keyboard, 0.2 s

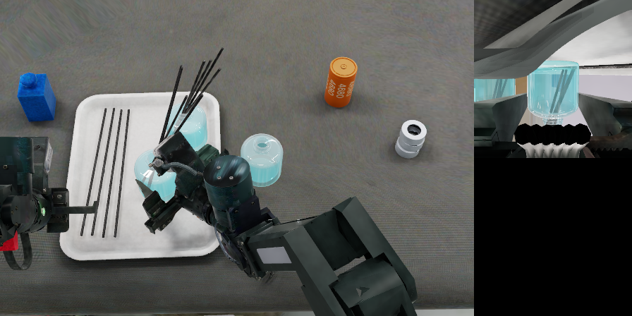R -126 826 522, -72 28 64, -66 1 -75, 68. L -276 802 436, -1 87 49, -100 0 -2, 13. Camera 879, 0 83 55, 100 0 0

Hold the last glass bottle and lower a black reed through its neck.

R> r1 w1 z16 L> x1
